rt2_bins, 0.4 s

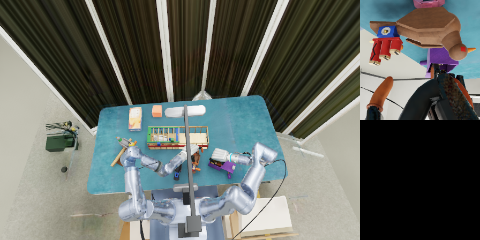R 299 -222 59, -50 31 -81, 51 86 1, 15, tips -34 96 111, -57 109 137, -43 77 79, -57 76 66, -73 78 57. L 321 -104 128, -41 -64 -65, 87 -49 -6, 85, tips 19 75 136, 32 153 142, 30 84 80, 44 81 69, 59 84 56. Camera -103 22 1354, 51 -1 -86, -6 -100 -2

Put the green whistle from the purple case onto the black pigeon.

0 128 128 145 128 128 128 255 128 128 128 128 128 128 128 128 128 128 128 128 128 128 128 128 128 128 128 128 128 26 128 128 128 128 128 128 128 128 128 128 128 128 128 128 128
